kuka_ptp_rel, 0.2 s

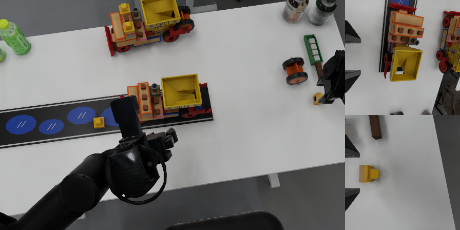R joints -83 -54 119 -72 156 -21 -49, 472 -459 71, 0 -1 -100, -98 18 -1, 46. L joints -23 39 -41 -134 120 25 84, 365 40 256, 47 -32 -82, -1 -93 36, 41. Camera 140 51 1113, 30 -5 -95, -16 -99 0

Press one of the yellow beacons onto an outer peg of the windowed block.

R: GRIP(45.2)
L: PTP_REL {A1 -0.03, A2 -0.02, A3 0.00, A4 -0.06, A5 0.03, A6 -0.04, A7 0.08}
